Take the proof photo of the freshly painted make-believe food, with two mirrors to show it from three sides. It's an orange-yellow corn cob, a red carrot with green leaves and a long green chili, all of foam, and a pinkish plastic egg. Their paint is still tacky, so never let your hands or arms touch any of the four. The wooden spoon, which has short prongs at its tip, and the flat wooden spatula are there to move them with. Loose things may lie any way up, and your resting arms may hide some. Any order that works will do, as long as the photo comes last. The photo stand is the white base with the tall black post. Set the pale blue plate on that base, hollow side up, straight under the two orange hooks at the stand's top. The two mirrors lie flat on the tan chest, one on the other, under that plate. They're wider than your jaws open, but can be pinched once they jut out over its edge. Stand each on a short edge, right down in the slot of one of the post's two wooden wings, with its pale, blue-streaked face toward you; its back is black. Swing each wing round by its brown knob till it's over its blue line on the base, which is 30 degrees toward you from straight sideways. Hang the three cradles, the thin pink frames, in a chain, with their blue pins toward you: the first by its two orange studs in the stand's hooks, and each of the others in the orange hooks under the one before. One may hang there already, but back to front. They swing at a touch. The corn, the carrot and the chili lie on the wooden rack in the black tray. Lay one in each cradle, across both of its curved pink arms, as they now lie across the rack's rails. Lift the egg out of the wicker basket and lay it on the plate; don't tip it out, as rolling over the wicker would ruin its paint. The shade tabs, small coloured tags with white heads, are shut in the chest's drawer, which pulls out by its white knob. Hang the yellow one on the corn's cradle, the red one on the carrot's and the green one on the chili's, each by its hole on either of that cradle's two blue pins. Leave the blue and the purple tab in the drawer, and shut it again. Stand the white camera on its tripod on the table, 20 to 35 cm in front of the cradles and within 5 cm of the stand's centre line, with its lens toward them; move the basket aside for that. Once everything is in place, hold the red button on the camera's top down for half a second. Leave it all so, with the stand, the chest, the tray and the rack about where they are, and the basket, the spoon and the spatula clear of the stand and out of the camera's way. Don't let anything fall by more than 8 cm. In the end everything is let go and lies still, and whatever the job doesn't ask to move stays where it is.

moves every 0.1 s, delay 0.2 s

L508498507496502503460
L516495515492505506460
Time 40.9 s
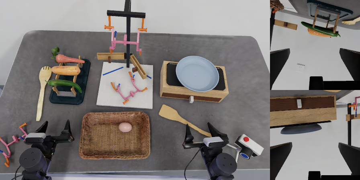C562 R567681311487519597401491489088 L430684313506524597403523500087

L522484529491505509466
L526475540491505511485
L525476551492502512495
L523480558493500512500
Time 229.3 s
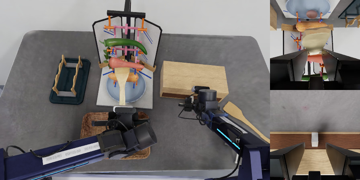C562 R574702344505579562400500508039 L493659319493549587400496494022

L506505510497502497490
L506507508496502497490
L506507507496501497490
L506509505497501498490
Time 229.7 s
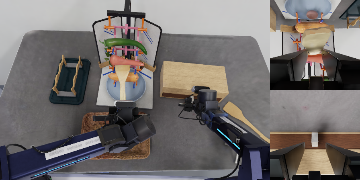C562 R574702344505579562400500508039 L493661324493551586400496494022

L506509503497501497490
L505512502497502497490
L505514501498502497490
L505513500498501498490
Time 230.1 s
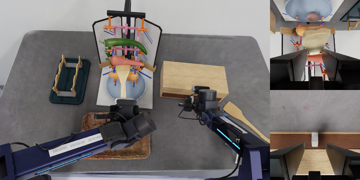C562 R574702344505579562400500508039 L494664325493553585400496494022

L505512500498501497490
L505508500499501497490
L505504500499501497490
L505502500499501497490
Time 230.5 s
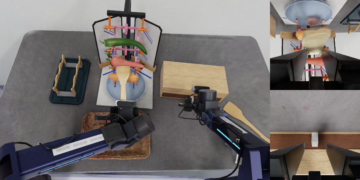C562 R574702344505579562400500508039 L494668325493553584400495494022

L504502500498501497490
L504502500498501497490
L504502500498501497490
L504501500
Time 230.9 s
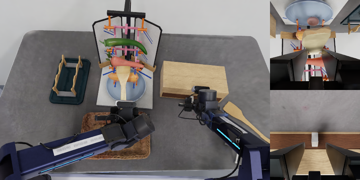C562 R574702344505579562400500508039 L494668325493553584400496494022

L503501500
hold
hold
hold
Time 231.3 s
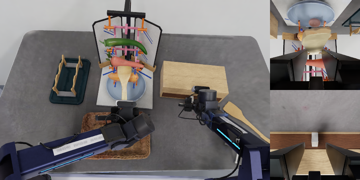C562 R574702344505579562400500508039 L495669325495555584400498495022

hold
R500506504 L500499489
R500511508 L499499478
R501514511 L497499469501501501490
R501512513 L493499468
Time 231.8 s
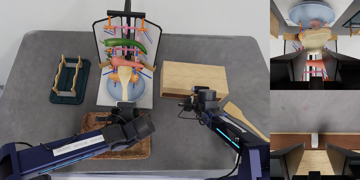C562 R574705345505579561400500508039 L496668322497556583400500496022

R501511513 L492498468501500502490
R500511513 L491497468
R500507508 L488492464501502502490
R500502504 L486488460502503502490
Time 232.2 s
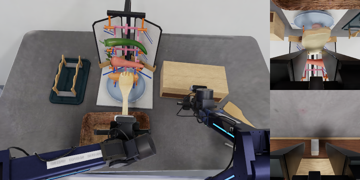C562 R574709349505579561400500509039 L495668309498556583400500498022

L474483464496504496490
L464482471490503491490
R500501501499500500460 L448481483484503484490
R500501501499500500460 L438485491480503482490
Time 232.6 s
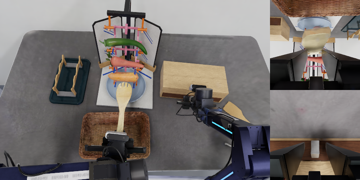C562 R574710350505579561400500509039 L490663297506558581400505504022

R500501499499500500476 L433489498486503487490
R499502499499499500487 L434494500493503493490
R500502499499500500487 L434501503499500503490
R500501499499500500487 L435504506502497509490
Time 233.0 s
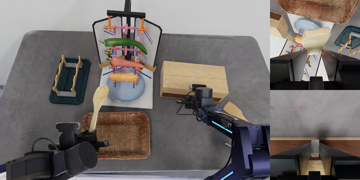C562 R574710351505579561400500509014 L463655295522570568405531499022

L439509512502494516490
L444510516501493520490
L450512525498493521490
L453512532496492521490
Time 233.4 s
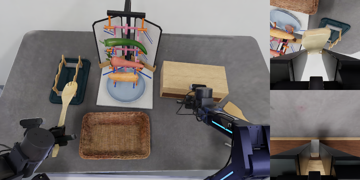C562 R574710351505579561400500509014 L438657300502571571402516487022

L457515543495495517490
L460517549495497514490
L464518554497500509490
L466520556499502505490
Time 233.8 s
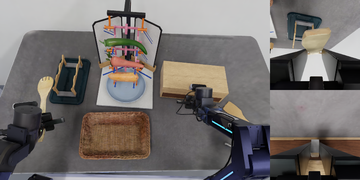C562 R574710351505579561400500509014 L419664315477574563404493473022

L468522557502504502490
L469524557504505500490
L470525556507508499490
L470526555509509498490
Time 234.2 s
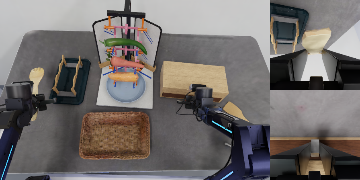C562 R574710351505579561400500509014 L405674335474575561404489473022

L471527555513512498490
L472529555515514498490
L476528550518516498490
L479528544519517499490
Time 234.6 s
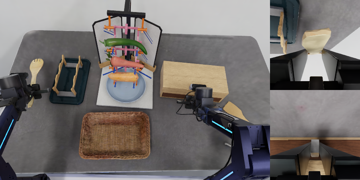C562 R574710351505579561400500509014 L394686352482571568402494480022

L489526531515514500490
L497528519510510500490
L502523510507506501490
L503523504504504501490
